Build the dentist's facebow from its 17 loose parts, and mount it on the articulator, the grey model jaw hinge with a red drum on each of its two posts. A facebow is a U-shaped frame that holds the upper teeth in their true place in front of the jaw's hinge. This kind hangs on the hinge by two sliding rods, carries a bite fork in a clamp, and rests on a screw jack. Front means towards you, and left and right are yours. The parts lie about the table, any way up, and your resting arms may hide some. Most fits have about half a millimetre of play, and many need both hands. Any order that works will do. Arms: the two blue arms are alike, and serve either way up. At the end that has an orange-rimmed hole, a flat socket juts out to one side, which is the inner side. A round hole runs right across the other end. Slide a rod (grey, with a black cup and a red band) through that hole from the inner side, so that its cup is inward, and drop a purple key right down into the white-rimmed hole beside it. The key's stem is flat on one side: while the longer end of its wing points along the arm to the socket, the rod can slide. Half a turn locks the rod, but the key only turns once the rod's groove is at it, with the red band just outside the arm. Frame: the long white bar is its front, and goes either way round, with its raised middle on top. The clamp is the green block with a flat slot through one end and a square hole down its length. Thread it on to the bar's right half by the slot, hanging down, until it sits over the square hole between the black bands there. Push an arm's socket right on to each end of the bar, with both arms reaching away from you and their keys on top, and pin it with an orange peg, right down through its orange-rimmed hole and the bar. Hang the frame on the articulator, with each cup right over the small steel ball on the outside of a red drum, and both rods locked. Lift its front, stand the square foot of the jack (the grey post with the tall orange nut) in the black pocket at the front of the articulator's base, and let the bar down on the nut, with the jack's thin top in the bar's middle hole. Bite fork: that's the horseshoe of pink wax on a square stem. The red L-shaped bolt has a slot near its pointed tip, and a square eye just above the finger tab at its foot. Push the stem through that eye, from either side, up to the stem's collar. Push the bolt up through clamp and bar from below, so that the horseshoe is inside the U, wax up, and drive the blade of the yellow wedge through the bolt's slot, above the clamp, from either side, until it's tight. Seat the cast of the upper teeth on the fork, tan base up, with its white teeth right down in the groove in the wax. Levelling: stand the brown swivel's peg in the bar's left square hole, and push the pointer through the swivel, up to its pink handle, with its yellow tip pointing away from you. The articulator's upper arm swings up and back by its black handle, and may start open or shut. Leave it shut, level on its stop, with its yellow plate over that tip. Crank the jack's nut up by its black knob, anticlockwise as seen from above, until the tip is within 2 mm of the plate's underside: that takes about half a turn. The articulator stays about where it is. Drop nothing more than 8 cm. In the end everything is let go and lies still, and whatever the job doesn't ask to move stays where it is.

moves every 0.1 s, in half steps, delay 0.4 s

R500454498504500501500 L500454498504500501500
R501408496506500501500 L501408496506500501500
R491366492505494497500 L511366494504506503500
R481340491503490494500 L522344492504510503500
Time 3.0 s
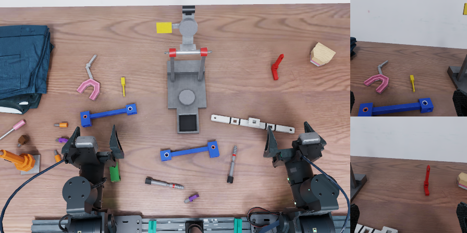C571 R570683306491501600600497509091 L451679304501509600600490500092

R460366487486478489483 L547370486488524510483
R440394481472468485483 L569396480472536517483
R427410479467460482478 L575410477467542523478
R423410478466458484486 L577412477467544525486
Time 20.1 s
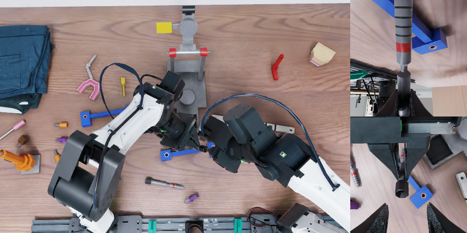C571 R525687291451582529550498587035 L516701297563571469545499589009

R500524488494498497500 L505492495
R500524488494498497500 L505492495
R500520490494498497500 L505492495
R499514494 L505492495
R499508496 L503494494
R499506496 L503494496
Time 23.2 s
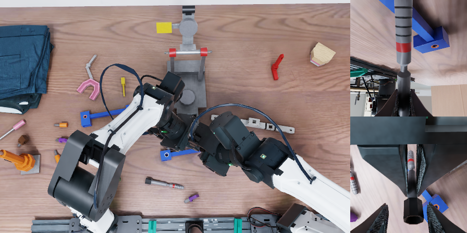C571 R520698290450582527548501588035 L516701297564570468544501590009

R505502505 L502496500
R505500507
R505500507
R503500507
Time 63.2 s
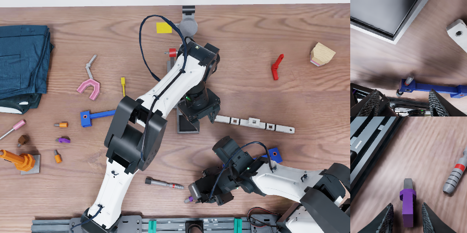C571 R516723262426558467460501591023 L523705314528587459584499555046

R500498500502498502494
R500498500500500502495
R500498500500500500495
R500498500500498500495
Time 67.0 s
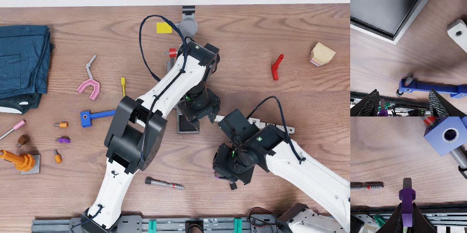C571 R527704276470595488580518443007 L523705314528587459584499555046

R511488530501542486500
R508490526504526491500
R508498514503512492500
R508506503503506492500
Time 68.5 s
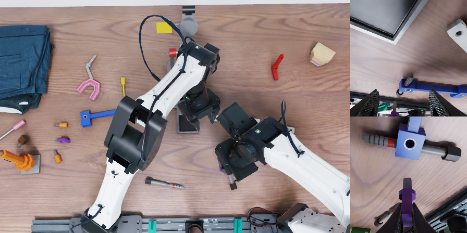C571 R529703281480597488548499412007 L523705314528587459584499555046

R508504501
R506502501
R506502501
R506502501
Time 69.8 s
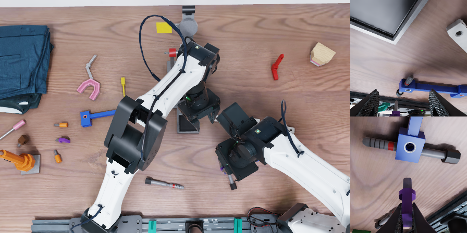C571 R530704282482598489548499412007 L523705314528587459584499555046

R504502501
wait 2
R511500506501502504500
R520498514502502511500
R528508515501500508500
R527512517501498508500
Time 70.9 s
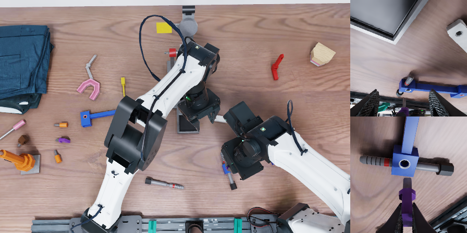C571 R535706283483598489545498411007 L523705314528587459584499555046

R495504503499498506500
R495502503499498506500
R498502502499498504500
R496502501500498500500
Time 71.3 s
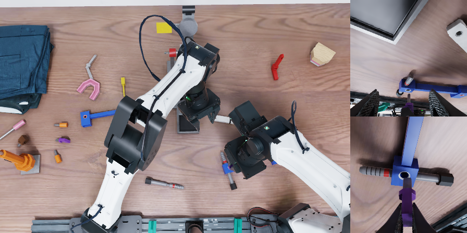C571 R536708283482598489546499411007 L523705314528587459584499555046

R496502501
R497500504
R497500504
R497500504
R497500504
R497500504
R497500504
R497500504
R497498504
R497498504
R497498504
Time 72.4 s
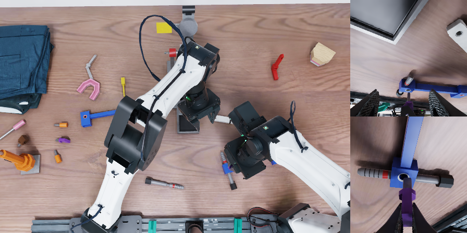C571 R536709283482598488546498411007 L523705314528587459584499555046

R497498504
R497498504
R497496504
R498496502
R497490506503500507500
R494484509504500513500
R494484509504500513500
R495486507504500511500
R493486505504500509500
R495488505505500507500
R495488503505500507500
R497488504503500507500
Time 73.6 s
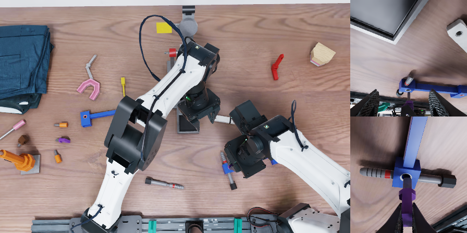C571 R536709284480597488546499411007 L523705314528587459584499555046

R498496500502500502500
R500502498498500498500
hold
hold
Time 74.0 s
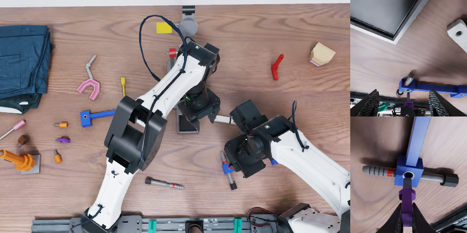C571 R536708284479597489547500411007 L523705314528587459584499555046

hold
hold
hold
R500504500499504504500
R500508502499506506500
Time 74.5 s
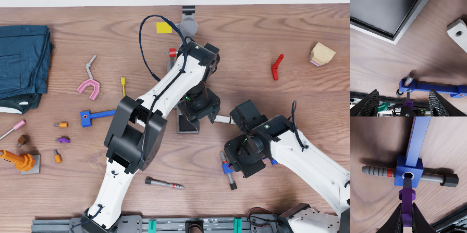C571 R536708284479597489547500411007 L523705314528587459584499555046

R500512498497506506500
R503514496495504503500
R501516496495504503500
R501520496
R501520494
R506520491
R508520489497500495500
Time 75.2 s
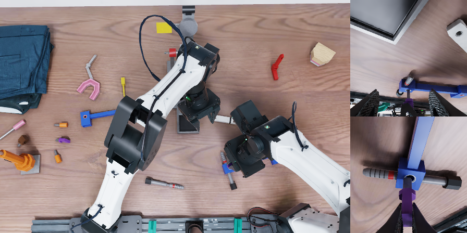C571 R535709285478597489546501411007 L523705314528587459584499555046

R508522487497498493500
R508522487497498493500
R508522489497498495500
R508522489497498495500
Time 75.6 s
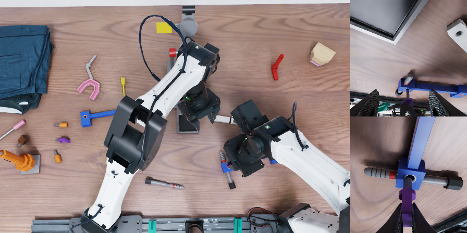C571 R535709285476597490545502411007 L523705314528587459584499555046

R508522489497498495500
R508522489497498495500
R508522489497498495500
R508522489497498495500
R508522489497498495500
R508522489497498495500
R508522489497498495500
R508522489497498495500
R508522489497498495500
R508522489497498495500
R508516491497500493500
R507512493500500490500
R505512493499500492500
R505514493499500492500
R498506502501500494500
R492500513505500497500
R497502518507500497500
R502502521506498499500
R510506510505498497500
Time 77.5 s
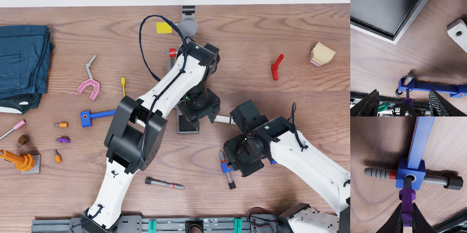C571 R535709285477597491545502410007 L523705314528587459584499555046

R514510501
R509516496501498496500
R506522491497498493500
R506522491497498493500
R507520493497500493500
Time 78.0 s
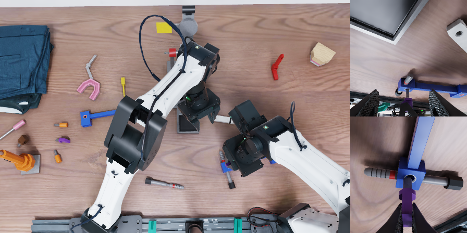C571 R534709285477597491545502411007 L523705314528587459584499555046

R507520493497500493500
R507520493497500493500
R507520493497500493500
R507520493497498493500
R507520493499498494500
R507520493499498494500
R507520493497498493500
R508520491497498493500
R507520493499498494500
R507520493499498494500
R507520493497498493500
R505502505498502498500
R503484517500504500500
R501474518504504501500
R496464520508502503500
R500478512508502503500
R503492505506502503500
R506496503
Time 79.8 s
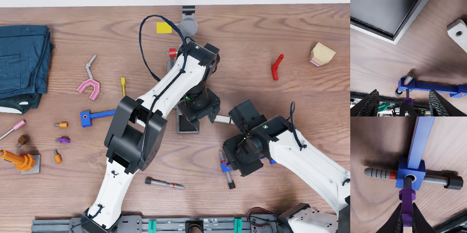C571 R534709286478597490544501410007 L523705314528587459584499555046

R506496499
R503502494500500500500
R499506492498498498500
R501506492
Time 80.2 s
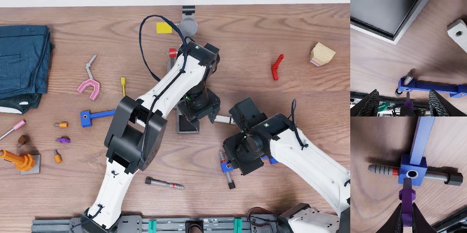C571 R534708286478597491544501410007 L523705314528587459584499555046

R503506494
R503506494
R503506494
R503506494
R503506494
R501504494
R501502496
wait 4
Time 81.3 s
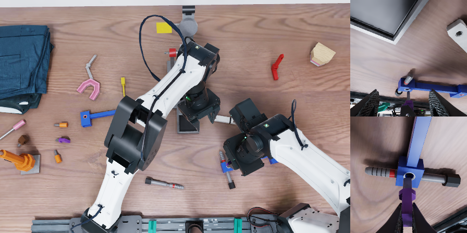C571 R535708285478597490544500410007 L523705314528587459584499555046

R498496498502500500500
R498490500506500501500
R498490502
R497488504
R497490504
R497490504
R500496502502500502500
R500500500498500500500
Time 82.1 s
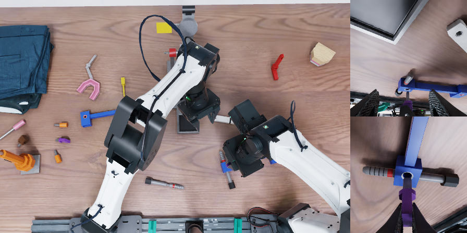C571 R535708285479597490544500410007 L523705314528587459584499555046

hold
hold
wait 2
R499498504
R499498504
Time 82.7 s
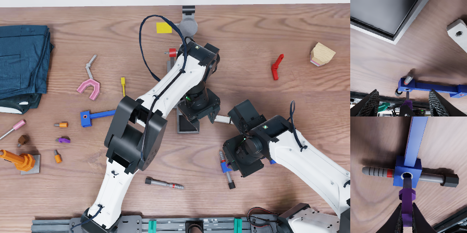C571 R535709285479597490544500410007 L523705314528587459584499555046

R497498504
R497496504
R499496504
R499496504
R497496504
R497496506
R497496506
R499502504499500506500
R499506506499500508500
R500510502497498508500
R500512500497498506500
R500514498
R500514500
R502510498
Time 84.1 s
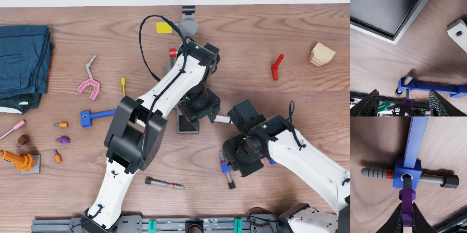C571 R535709285479597489544499410007 L523705314528587459584499555046

R502504498
R502502498500500502500
R502504498500500500500
R502504498
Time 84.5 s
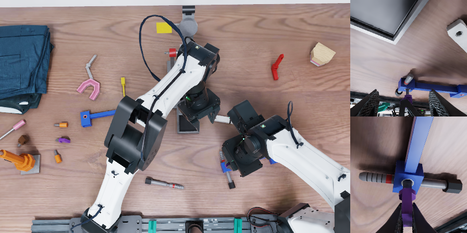C571 R535711285479597488545499411007 L523705314528587459584499555046

R502504498
R502504498
hold
hold
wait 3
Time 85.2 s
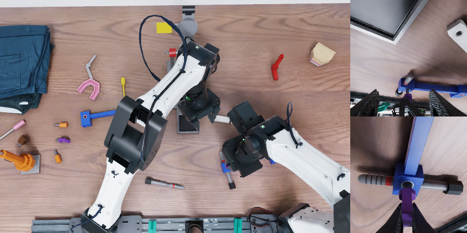C571 R535712285479597488545499411007 L523705314528587459584499555046

R502504502503500496500
R504510503505498495500
R509518497503498492500
R516526493500500490500
R514520492498500489500
R509512496499500492500
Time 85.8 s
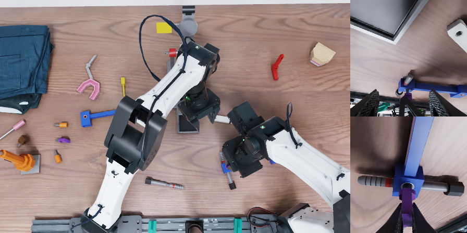C571 R535713285479597489545499411007 L523705314528587459584499555046

R492492509504498501500
R476470522510498510500
R478472522510498510500
R478472520511498508500
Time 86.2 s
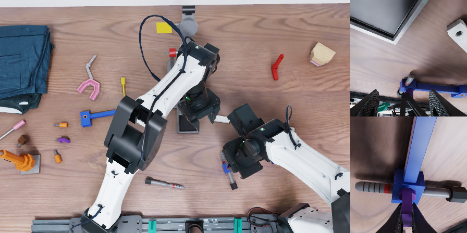C571 R536714284480597489545499411007 L523705314528587459584499555046

R490488512506498501500
R500502502501500496500
hold
hold
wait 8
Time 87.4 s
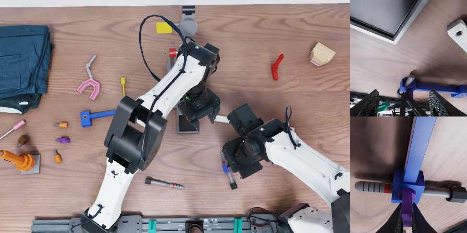C571 R535714285481598490544499410007 L523705314528587459584499555046

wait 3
R498500502502498500514
R498500502502498500512
R500498502500498500507
R500498502
hold
R499496504
R499496504
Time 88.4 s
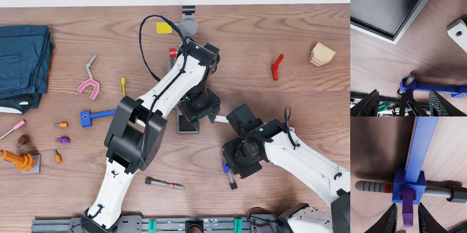C571 R535715285481598490545499411019 L523705314528587459584499555046

R499496504
R499496504
R499496504
R499496504
R499496504
R497496504
R497496504
R497496504
R497496504
R497496504
R497496504
R497496504
R503460517508500503500 L470486509509486506500
R509426530513500506500 L438474519516472511500
R511408530513500506500 L393474530521454520493
R514410525513502506500 L365472541526440525493
R512424512508502503500 L347484539523430531492
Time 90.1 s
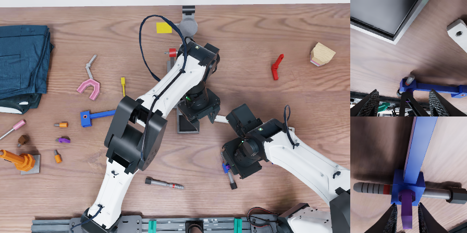C571 R535714284481598488545498411019 L522706314528587459583500555046

R509432508506502503500 L337500534518424534500
R504454509506502503500 L334504531516422535494
R503476507506502503500 L334502531518420536500
R506490503 L334498533518420536500
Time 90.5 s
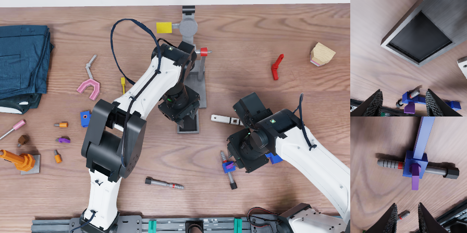C571 R537700287480598492545502411019 L503705319528593475565501576037

R506492501 L334498531518420536500
R506492501 L342496529516424533500
R506492501 L354496522514428533500
R506492501 L383504516509442528500
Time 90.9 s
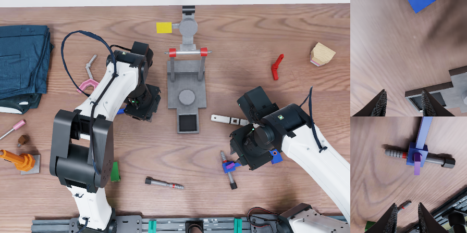C571 R537695288479598494546504411019 L476708324520598491528503596032

R506492501 L407514508502452525500
R504494503 L445510502501470516500
R502496502 L470508499500484512500
R499512492494500497500 L489508496499494506500
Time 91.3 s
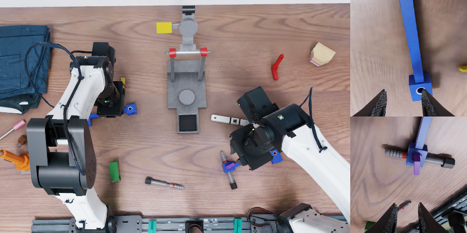C571 R537695288479598494546504411019 L452710329507600502490499600032

R499524484489500496500 L497508495498500502500
R499524484491500496500 L496508497
R501524484491502496500 L496506497
R503522484491502496500 L496506497
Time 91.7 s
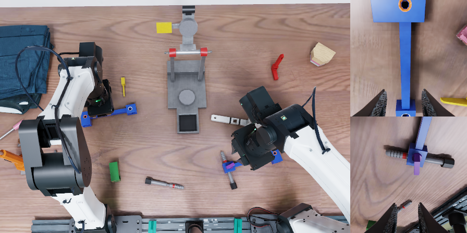C571 R537694288478597494545505411019 L446711329502600503479497598032

R503522482489502494500 L496506497
R503522482491502496500 L496506497
R503522484491502496500 L496506497
R503522484491502496500 L496506497
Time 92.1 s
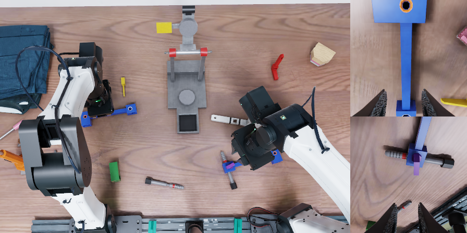C571 R537695288479598494545504411019 L446711329502600503479497598032

R503520484491502496500 L496506497
R503520484491502496500 L498504498
R503520484491500496500
R503520484491500496500
R502520486491502496500
R501520486491502496500
R501520486491502496500
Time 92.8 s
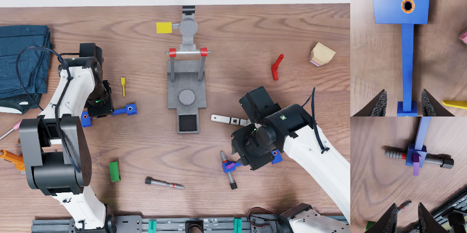C571 R537695288479598494545504411019 L446711329501600502479498598032

R502520486491502496500
R502520486491502496500 L496514501
R501520486491502496500 L493526503502500500500
R501520486491502496500 L492536501
R502520486491502496500 L490538498498500498500
R502520486491502496500 L494532499
R501520486491502496500 L498524498
R502520486491502496500 L502516498
R502520486491502496500 L502512500
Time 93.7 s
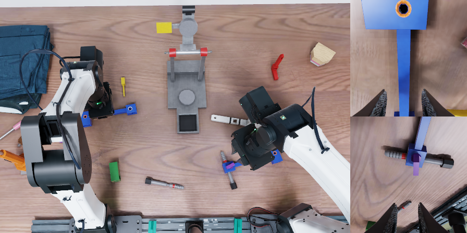C571 R537695288479598494545504411019 L445717330501600504479497598032

R501520486491502496500 L502508500
R501520486491500496500 L502506500
R502520486491502496500
R502520486491502496500
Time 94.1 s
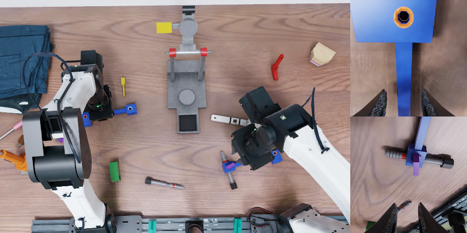C571 R537695288479598494545504411019 L445720330501600503479497598032

R501520486492502497500
R501520486492500497500
R503520484491502496500
R503520484491502496500
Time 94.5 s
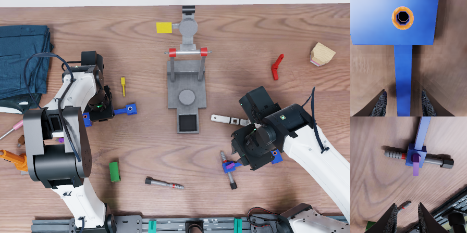C571 R537695288479598494545504411019 L445721330501600503479497598032

R503520484491502496500
R502520486491502496500
R502520486491502496500
R501520486492500497500
R501520486492500497500
R503520484491502496500
R503520484491502496500
R503520484491500496500 L500500500500500500468
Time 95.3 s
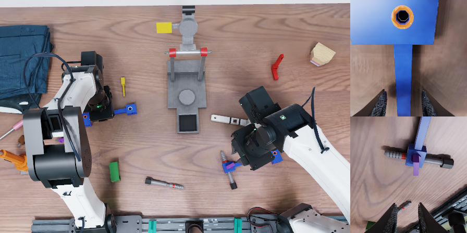C571 R537695288479598494545504411019 L445721330502600503479498598032

R503520484491502496500 L500500500500500500468
R501520486491502496500 L500500500500500500490
R501520486492502497500 L500500500500500500490
R502520486492502497500 L500500500500500500490
R503520484491502496500
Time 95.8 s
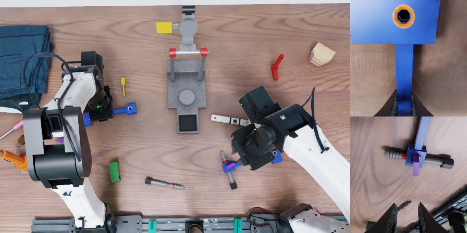C571 R537695288479598494545504411019 L445721330502600503479498598011

R503520484491500496500
R503520484491500496500
R502520486491502496500
R502520486491502496500
R502520486492502497500
R501520486492500497500
R503520484491500496500
R503520484491502496500
R502520486491502496500
R501520486491500496500
R502520486491500496500
R502520486492502497500
R501520486492502497500
R502520486491502496500
R499526473492486499504 L500456510506500501490
R495532462493470503500 L498412522514500501490
R489530459503446509507 L516410511514508499490
R481520468514430513505 L533414506519518495490
R474510475523416518507 L563434491523538488490
R472506475527408519505 L587452477526556482490
R472508475527404519507 L615464462531574477490
